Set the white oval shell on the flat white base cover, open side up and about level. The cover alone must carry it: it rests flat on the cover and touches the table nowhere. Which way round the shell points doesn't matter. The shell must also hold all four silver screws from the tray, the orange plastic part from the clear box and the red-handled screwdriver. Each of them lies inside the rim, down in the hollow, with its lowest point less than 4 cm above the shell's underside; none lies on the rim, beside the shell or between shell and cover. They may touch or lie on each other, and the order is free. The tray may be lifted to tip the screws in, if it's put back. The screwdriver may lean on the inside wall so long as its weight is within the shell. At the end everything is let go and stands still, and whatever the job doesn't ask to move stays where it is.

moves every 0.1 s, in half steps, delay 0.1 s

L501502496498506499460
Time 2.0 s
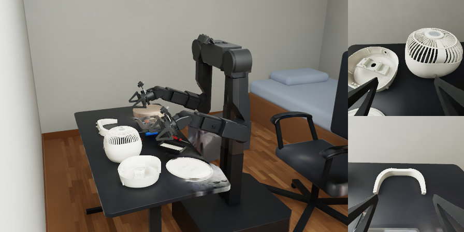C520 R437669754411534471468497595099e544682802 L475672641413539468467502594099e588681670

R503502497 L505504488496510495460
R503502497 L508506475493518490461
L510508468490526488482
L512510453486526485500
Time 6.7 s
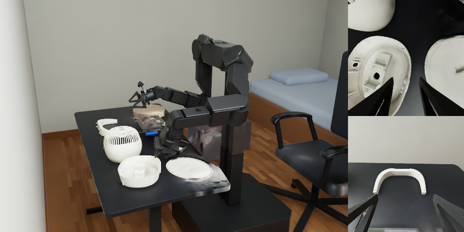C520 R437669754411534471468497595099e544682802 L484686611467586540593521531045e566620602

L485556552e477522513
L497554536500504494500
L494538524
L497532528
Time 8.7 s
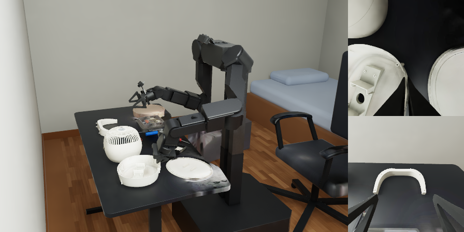C520 R437669754411534471468497595099e544682802 L481696619468585542593520530003e562625605

hold
hold
L499488498
L499478498
L499462498
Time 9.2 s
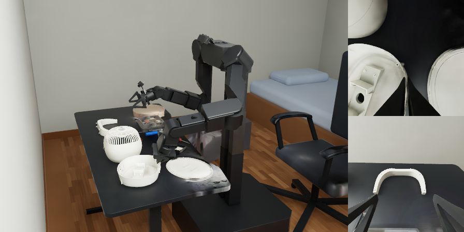C520 R437669754411534471468497595099e544682802 L481696619469585542593519530003e562625605

L497452497
L495448495
L492446488498500507498e511466487
L489456484496500507498e509468487
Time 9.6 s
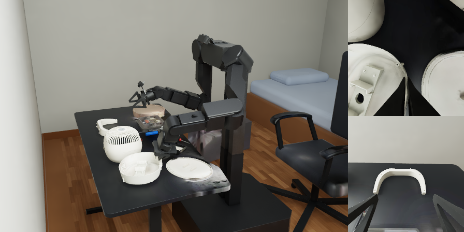C520 R437669754411534471468497595099e544682802 L482693622471585545594516530003e562625605

L494470479493500506498
L497482488
L499484490
L501486489
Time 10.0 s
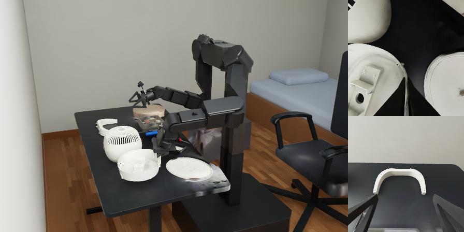C520 R437669754411534471468497595099e544682802 L481689621469584544593518531003e563622604

L502486491
L500488492
L497490497
L496492499
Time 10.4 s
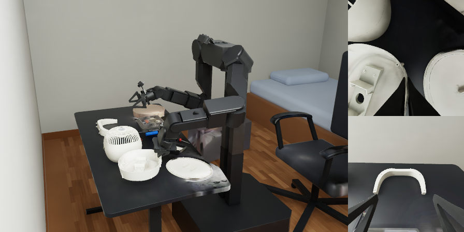C520 R437669754411534471468497595099e544682802 L482689620469585543593519531003e564621603

L496492499
L496494499
hold
hold
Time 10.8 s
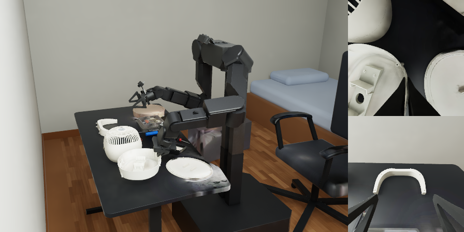C520 R437669754411534471468497595099e544682802 L482688620469585543593519530003e564621603

hold
L507498504500494500498
L515500510500488500498
L530506519500480500498
L552524531501474496498
L563526539501472496498
